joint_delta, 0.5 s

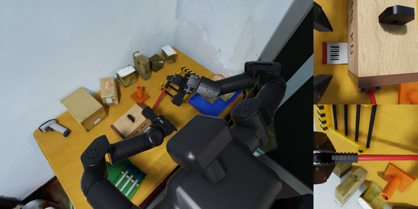R joints -47 -85 69 -137 53 40 66, 495 -374 205, 70 -29 -65, 68 54 49, 22. L joints -79 10 -109 -109 137 -22 84, 376 -103 64, 38 2 -93, 5 -100 0, 85. Camera 21 188 1002, 41 -38 -83, -68 -73 0

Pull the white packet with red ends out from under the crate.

R514482503506420505415478 L500500500500500500500499
